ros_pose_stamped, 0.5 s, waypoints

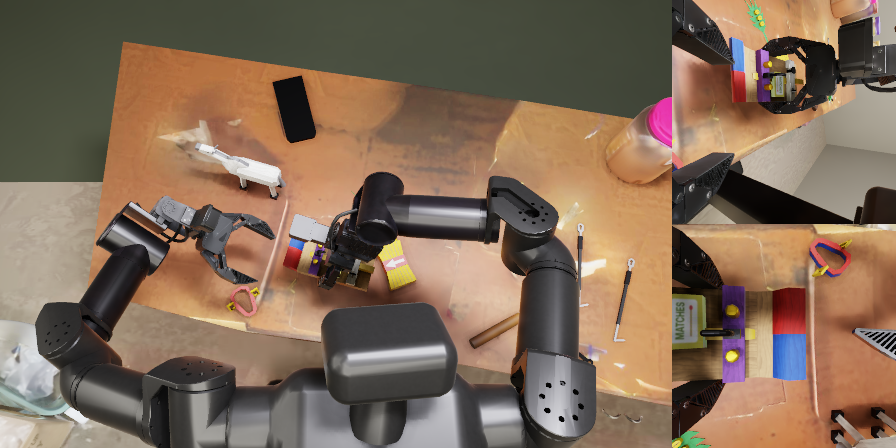R 349 62 56, 7 24 -97, 96 -29 0, 92. L 331 192 129, -30 -81 -50, -94 35 0, 99. Camera 13 58 1315, 32 -1 -95, -1 -100 1
right_pose: {position: {x: 0.3489, y: 0.0622, z: 0.0562}, orientation: {x: -0.796, y: -0.592, z: -0.098, w: 0.075}}
right_gripper: {position: 0.0919}
left_pose: {position: {x: 0.3312, y: 0.1922, z: 0.1289}, orientation: {x: 0.495, y: -0.712, z: 0.284, w: 0.409}}
left_gripper: {position: 0.0992}

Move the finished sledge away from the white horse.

right_pose: {position: {x: 0.4867, y: -0.0855, z: 0.0448}, orientation: {x: -0.618, y: -0.775, z: -0.078, w: 0.101}}
right_gripper: {position: 0.0505}
left_gripper: {position: 0.0997}
